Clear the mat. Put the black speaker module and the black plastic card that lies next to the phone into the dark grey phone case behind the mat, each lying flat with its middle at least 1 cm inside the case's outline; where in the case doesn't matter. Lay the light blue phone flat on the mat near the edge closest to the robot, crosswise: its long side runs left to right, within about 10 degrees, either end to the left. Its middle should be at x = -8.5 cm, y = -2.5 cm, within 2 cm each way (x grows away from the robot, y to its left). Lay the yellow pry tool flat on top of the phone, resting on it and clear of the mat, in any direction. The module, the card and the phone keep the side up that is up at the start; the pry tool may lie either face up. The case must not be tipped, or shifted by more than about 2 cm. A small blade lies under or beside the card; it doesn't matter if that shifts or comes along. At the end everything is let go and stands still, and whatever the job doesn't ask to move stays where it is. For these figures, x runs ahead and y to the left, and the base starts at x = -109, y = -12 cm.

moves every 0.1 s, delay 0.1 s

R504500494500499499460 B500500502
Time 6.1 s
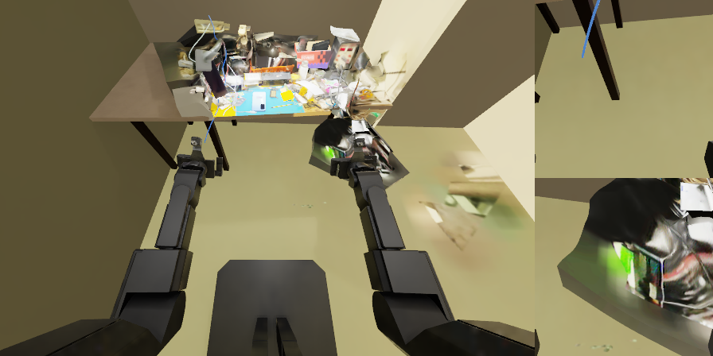C560 R583632348511553584599484496099e586606230 L448631349493555583599513499099e440607232

R509500489499497498460 L504503499
R517498479495487493471 L504504499
R526497473492478487491 L504504498
R529494476493475483500 L504503498
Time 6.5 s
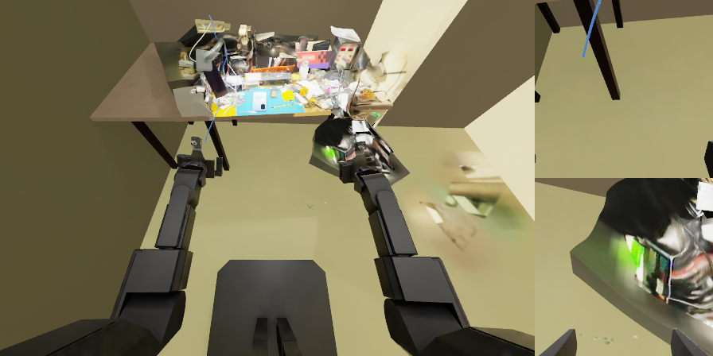C560 R580630342499558582596477517055e592601227 L442630349493555583599513500099e435606232

R522495481492473484500 L504503498
R513498482491472485500 L502502499
R517498482492473484500 L501502500
R517497482491473485500
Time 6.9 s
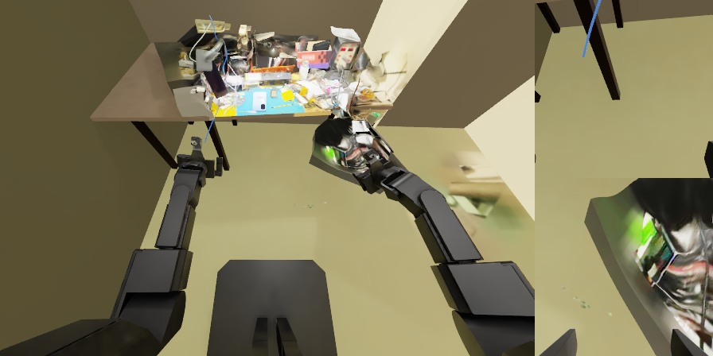C560 R586630334484568572578464551055e613590226 L442630349493555583599513500099e435606232

R517497484491472485500
R519495487492473485500
R523498486492474483500
R522500484491474483500
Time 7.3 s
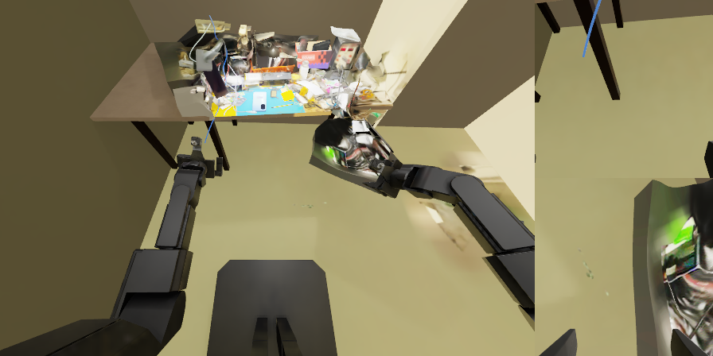C560 R591628325471581551535460585055e630572232 L442630349493555583599513500099e435606232

R521499484491474483500
R521498486492473484500
R521498484491473484500
R520497484491474484500
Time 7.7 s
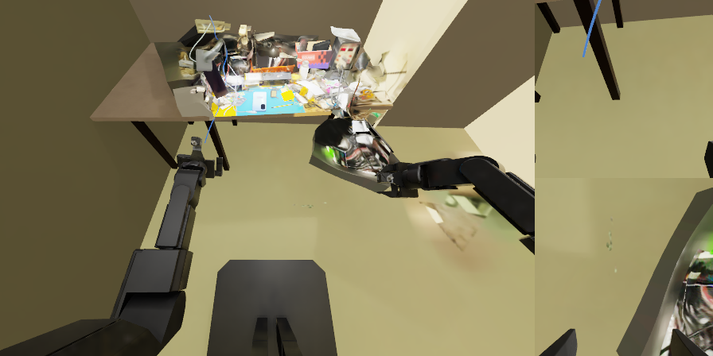C560 R597628319473591531495467594055e636560240 L442630349493555583599513500099e435606231

R518496484492473484500
R515495483492472485500
R515495481491472485500
R519496477492474485500
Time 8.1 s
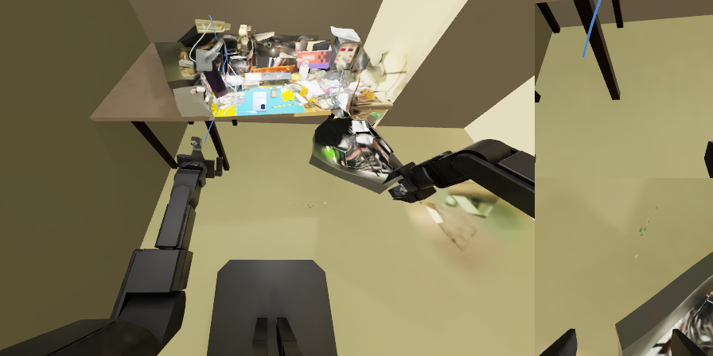C560 R605627311488599508447487584055e640545250 L442630349493555583599513500099e435606231

R521495474493476487500
R519496477495485492500
R513497484498495496500
R507498493
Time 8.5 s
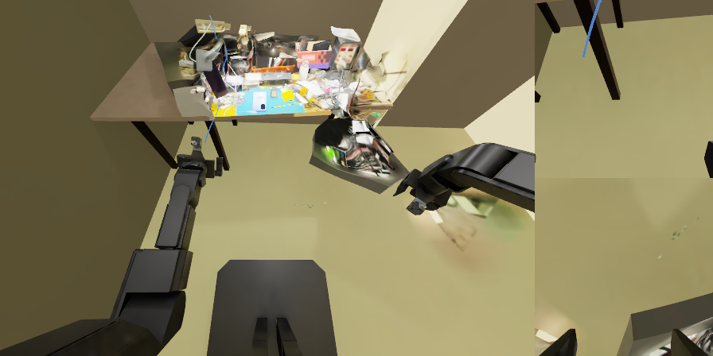C560 R611626303498600499429499571055e642537253 L442630349493555583599513500099e435606231

R504499497
R503500499
R504500499
R504500499
R503500499
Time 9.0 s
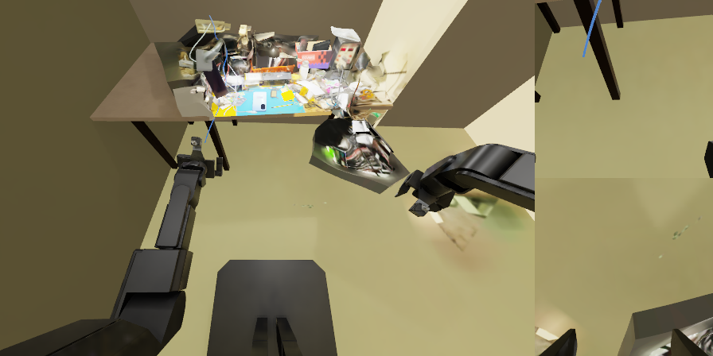C560 R611626302499600499429499570055e642536252 L442630349493555583599513500099e435606231

R502500499
hold
B505499504
B509497508
B514495510
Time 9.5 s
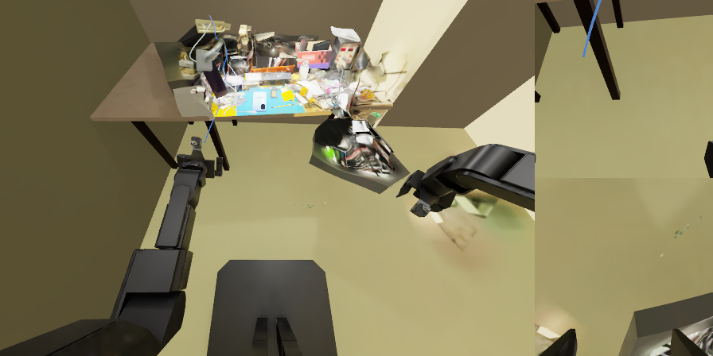C560 R612626303499600499429500570055e642536253 L442630349493555583599513500099e435606232

B517494513
B519493513
B519492513
B519492513
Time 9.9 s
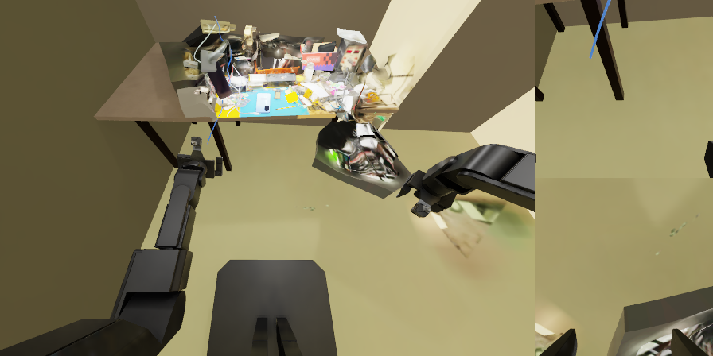C561 R610627301499600499428500570055e641537251 L440632346492555583599513501099e433607229

B519492513
B519492513
B519492514
B519492513
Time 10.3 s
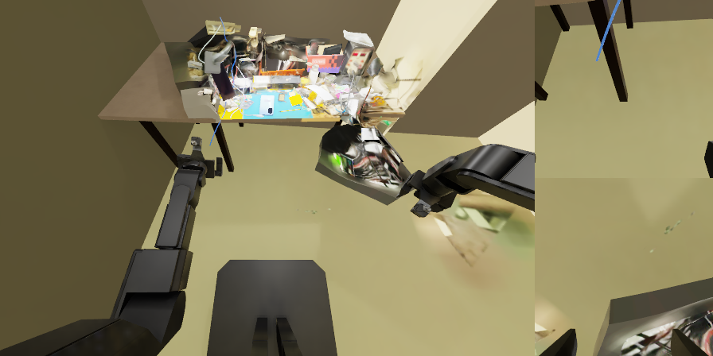C560 R609628305499600499428500569055e640538255 L439633349491555583599513501099e433608232

B519492513
B519493513
B519493513
B519493513
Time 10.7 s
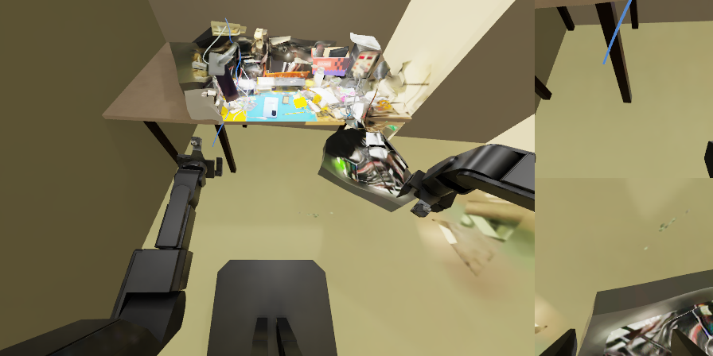C560 R610631305499600500428500570055e641541255 L440636350492555583599513501099e434611233

B519492513
B519492514
B519492514
B519492513
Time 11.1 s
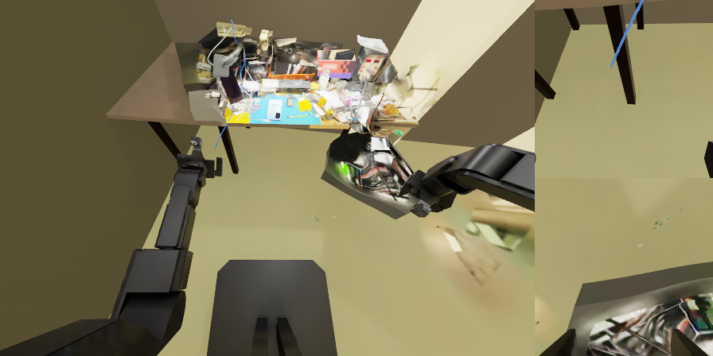C560 R609624303499600500429500570055e640534253 L439629349492555583599513500099e432604232

B519492513
B519492513
B519492513
B519492513
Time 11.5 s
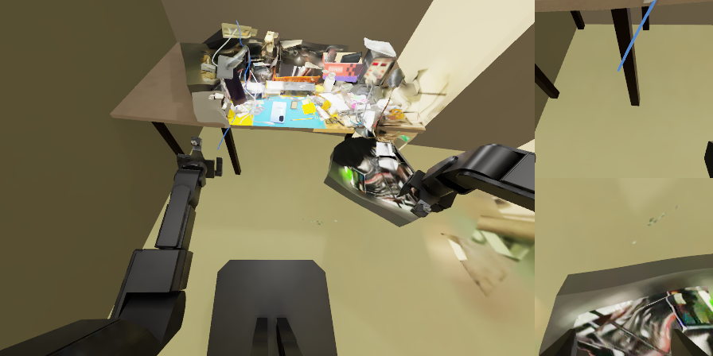C560 R610626300499600500429500570055e641536250 L441631347493555583599513500099e433606229

B519492513
B518492513
B518492513
B518492513
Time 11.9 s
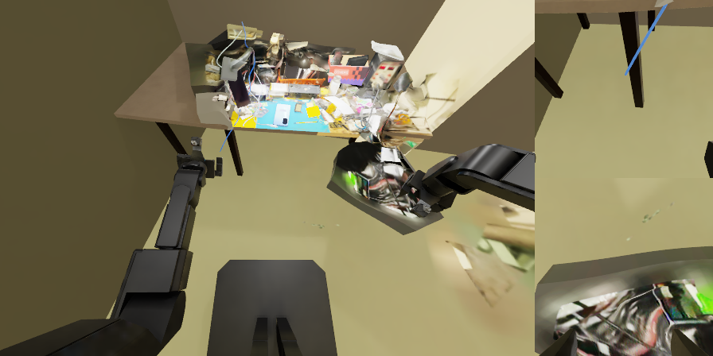C560 R606627305499600500429500570055e637537255 L437632351493555583599513500099e430607234

B518492513
B519492514
B519492514
B519492513
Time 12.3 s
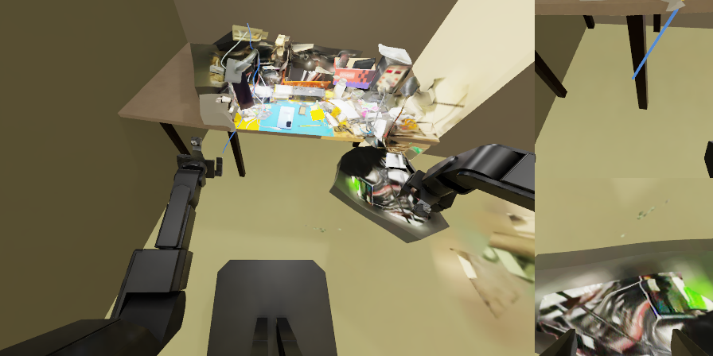C560 R610630301499600500429500570055e640540251 L440635347492555583599513500099e433610230

B519493513
B519493513
B519492513
B518492513
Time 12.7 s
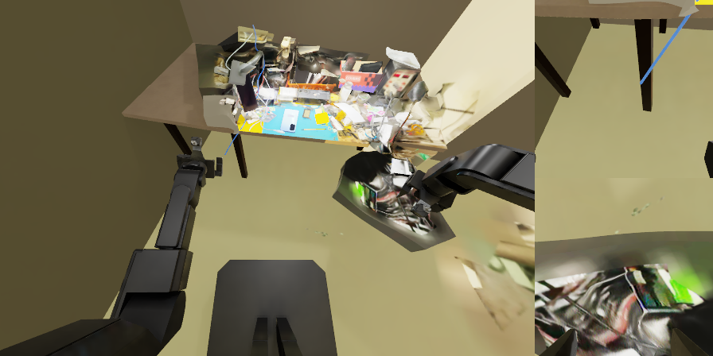C560 R611625301499600500429500570055e642535251 L441630348493555583599513500099e434605230

B518492513
B518492513
B519492513
B519492513
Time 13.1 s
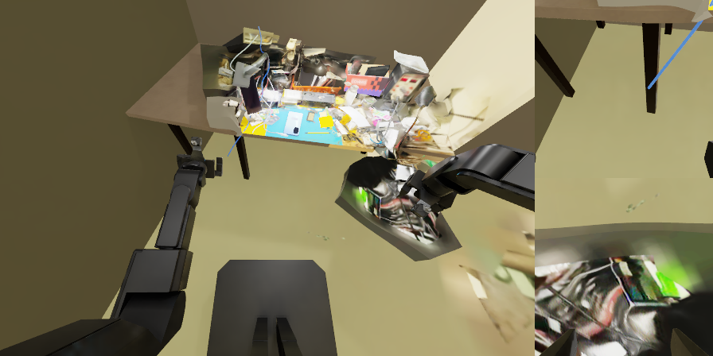C560 R608622305499600500429500571055e638532254 L439626352493555583599513499099e431602235

B519492513
B519492513
B519492513
B518492514
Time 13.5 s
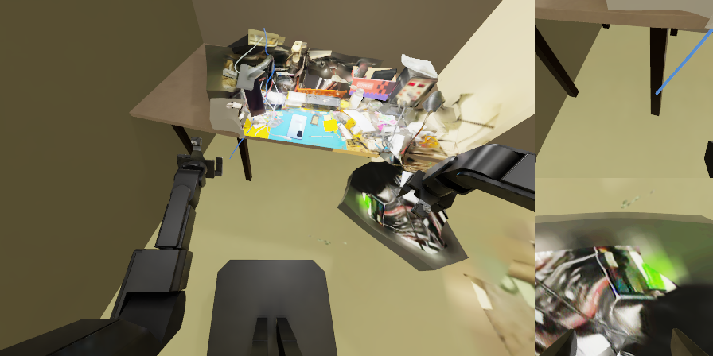C560 R611628302499600500429500570055e641538251 L441633348493555583599513500099e434609231

B518492514
B518492513
B518492513
B519492513
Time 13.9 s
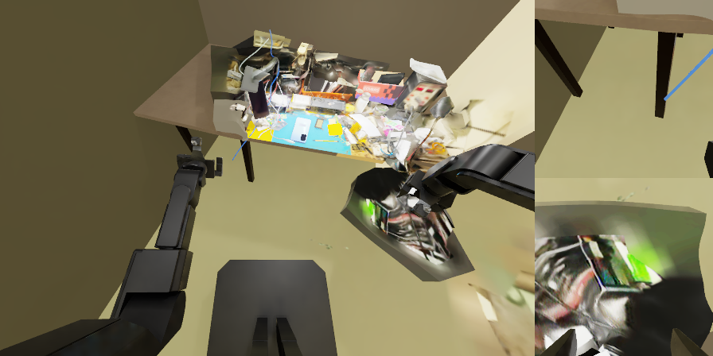C560 R612626301499600500429500571055e642536251 L443631348493555583599513500099e435606231

B519492513
B519492513
B519492513
B518492513
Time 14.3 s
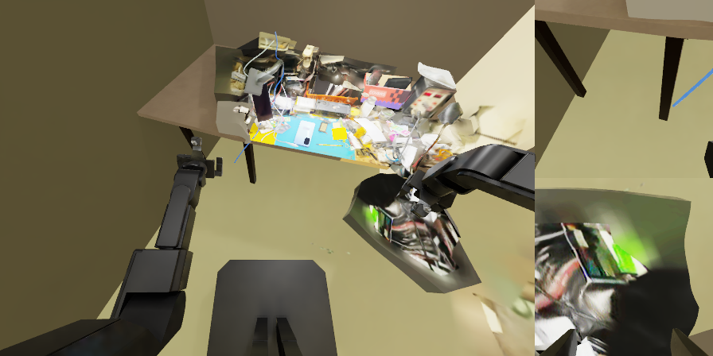C559 R612625306499600500429500570055e642535256 L442629352493555583599513500099e435605235

B518493513
B518493513
B518493513
B518493513
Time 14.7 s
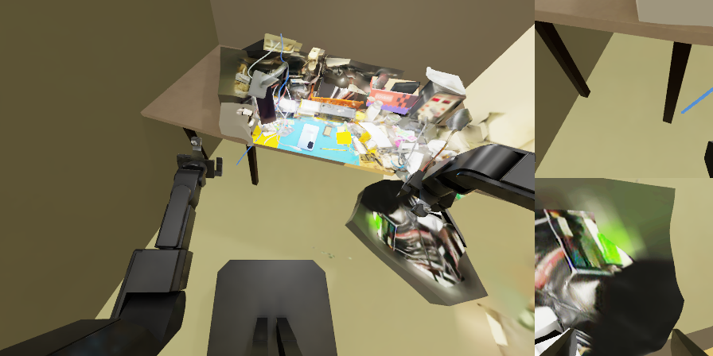C560 R610625303499600500429500570055e641535253 L440630349493555583599513500099e433605232

B519493514
B519493514
B519493513
B519493513
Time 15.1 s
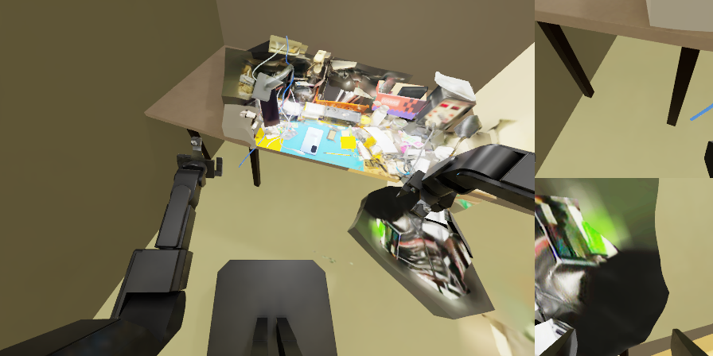C560 R613625297499600500429500570055e643535246 L443630343493555583599513500099e436605226

B519493513
B519493513
B519494513
B519494513
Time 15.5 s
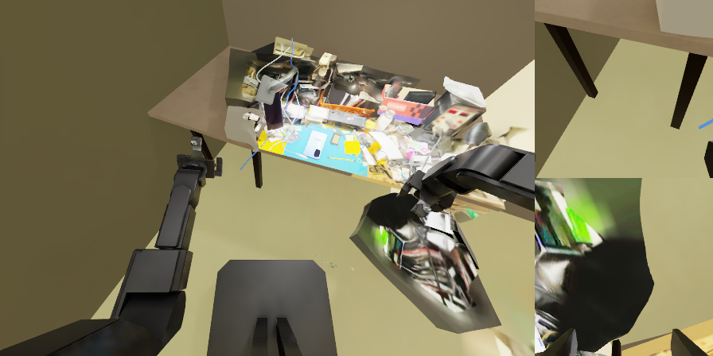C560 R612630300499600500429500571055e642540249 L442635347493555583599513500099e434610229

B519494513
B519495513
B519495513
B520495513
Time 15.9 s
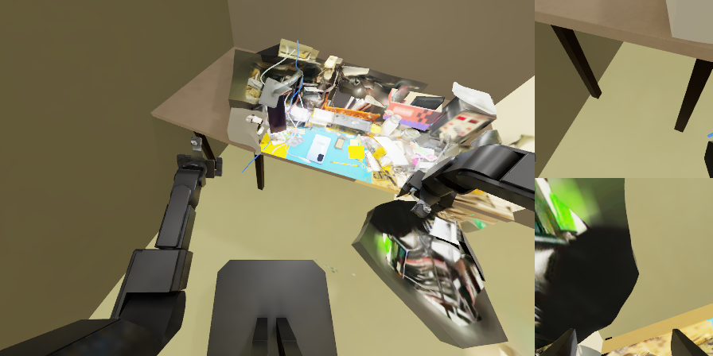C560 R610626304499600500428500570055e641536254 L440631349492555583599513500099e434606232

B520495513
B520495513
B520495513
B520495514
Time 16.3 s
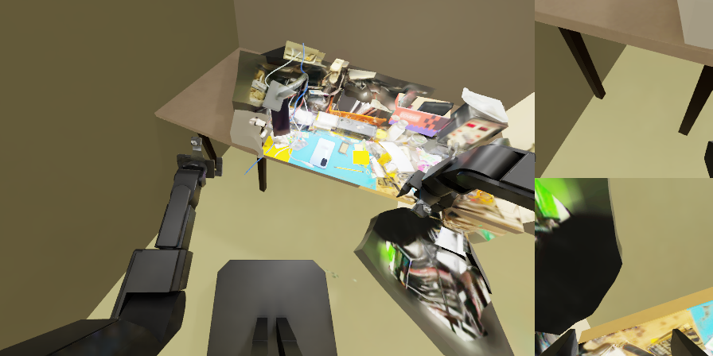C560 R609628300499600500429500571055e639538250 L439633348493555583599513499099e431608230

B519495513
B519495513
B519495513
B520495513
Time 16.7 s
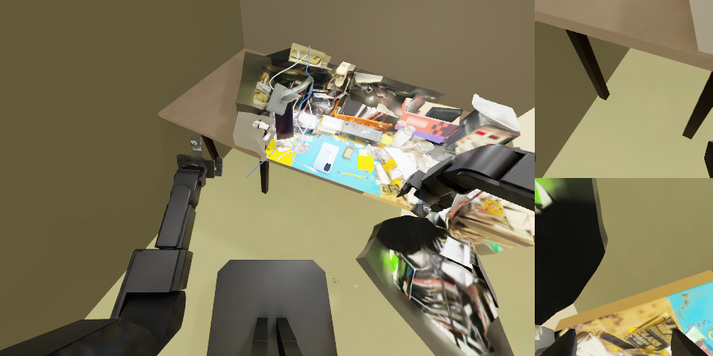C560 R609625300499600500429500571055e639535250 L440629348493555583599513499099e432605230

B520495513
B520495514
B520495514
B520495513
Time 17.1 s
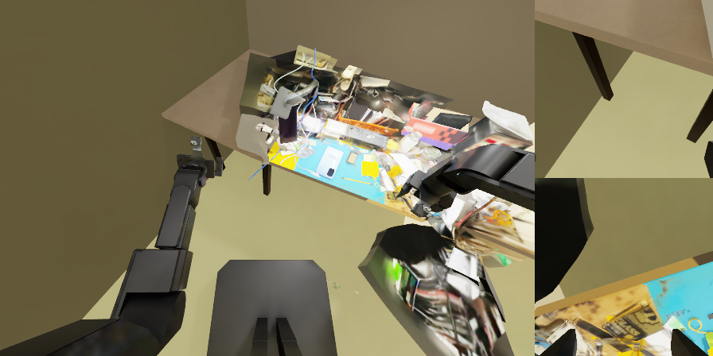C560 R610627303499600500428500570055e641537253 L440631348492555583599513501099e434607231

B520495513
B520495513
B519495513
B519495513
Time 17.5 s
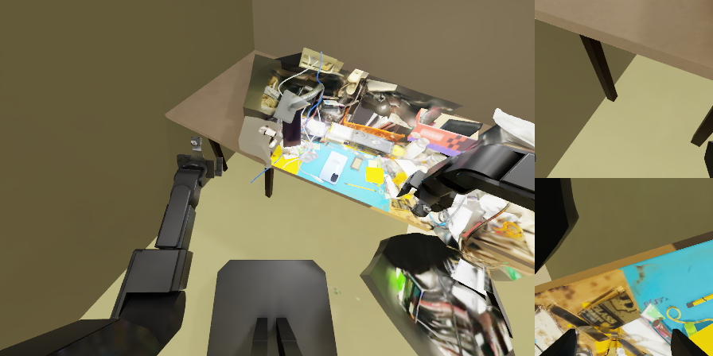C560 R610626304499600500428500570055e641536253 L440631349492555583599513501099e434606231

B519495513
B520495513
B520495513
B520495513
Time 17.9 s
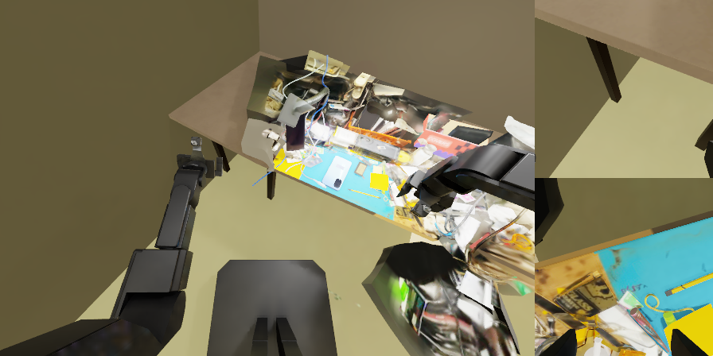C560 R613628302499600500429500570055e644538251 L443633347492555583599513500099e436608230

B520495513
B520495513
B520495514
B520495513
